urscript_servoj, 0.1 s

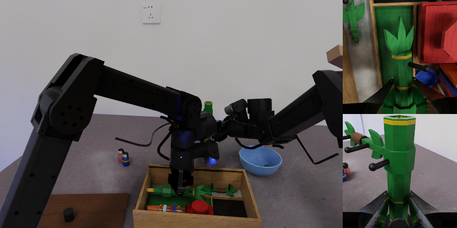R joints 17 121 78 26 -39 -12, 518 -35 145, 53 81 -26, 84 -55 -1, 24. L joints -43 119 95 -64 -4 43, 302 37 57, 4 3 -100, -100 -8 -4, 20. Camera -195 -17 478, 92 14 -38, 15 -99 0
servoj([0.2972, 2.1131, 1.3657, 0.4463, -0.6754, -0.2104]) # right
rq_move(186) # right
servoj([-0.7581, 2.0739, 1.6510, -1.1173, -0.0641, 0.7437]) # left
rq_move(198) # left

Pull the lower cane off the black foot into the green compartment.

rq_move(216) # right
servoj([-0.7551, 2.0875, 1.6156, -1.0710, -0.0612, 0.7535]) # left
rq_move(235) # left
